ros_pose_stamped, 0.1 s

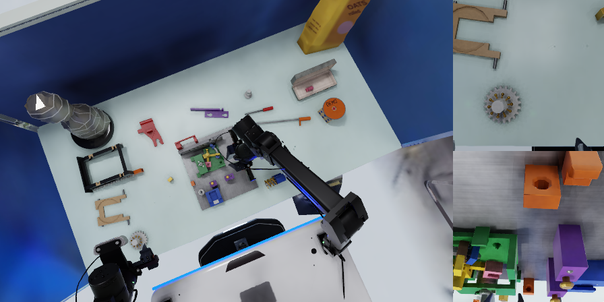R 375 -81 76, 2 51 -86, -100 1 -2, 15. L 230 272 194, 47 -1 -88, -2 -100 0, 79. Camera 284 -35 968, 14 -6 -99, -37 -93 0
right_pose: {position: {x: 0.3746, y: -0.0812, z: 0.0758}, orientation: {x: -0.682, y: 0.683, z: 0.179, w: 0.191}}
right_gripper: {position: 0.0148}
left_pose: {position: {x: 0.2297, y: 0.2720, z: 0.1937}, orientation: {x: 0.971, y: -0.010, z: 0.240, w: 0.004}}
left_gripper: {position: 0.0785}

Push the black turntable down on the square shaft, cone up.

right_pose: {position: {x: 0.3771, y: -0.1024, z: 0.0742}, orientation: {x: -0.673, y: 0.692, z: 0.177, w: 0.194}}
right_gripper: {position: 0.0421}
left_pose: {position: {x: 0.2296, y: 0.2718, z: 0.1936}, orientation: {x: 0.971, y: -0.010, z: 0.240, w: 0.004}}
left_gripper: {position: 0.0787}
